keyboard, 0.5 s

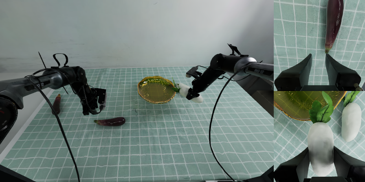R 288 436 395, -16 98 14, 71 2 70, 47. L -225 451 312, 4 100 -2, 11 -3 -99, 31. Camera 539, -1 71 70, 100 2 0

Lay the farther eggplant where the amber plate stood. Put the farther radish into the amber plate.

R> a64 r14 w27 i1 e4 x44 L> d14 r7 s4 q1 l1 z50
